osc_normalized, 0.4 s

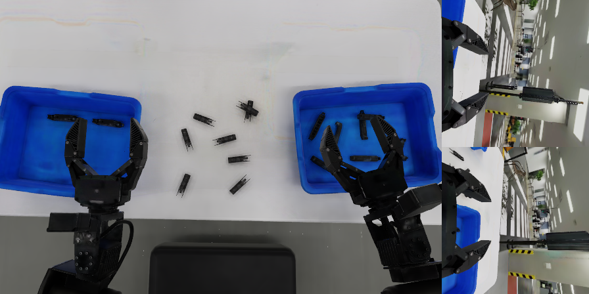R 450 -234 206, 95 25 -20, 24 -97 -9, 92. L 443 210 245, 100 -1 3, -1 -99 10, 90. Camera 300 8 851, 14 0 -99, 2 -100 0

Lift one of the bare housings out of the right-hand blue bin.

[-0.137, -0.138, -0.062, -0.110, 0.334, 0.087, -0.74, -0.139, -0.001, -0.069, 0.033, 0.435, -0.072, -0.75]
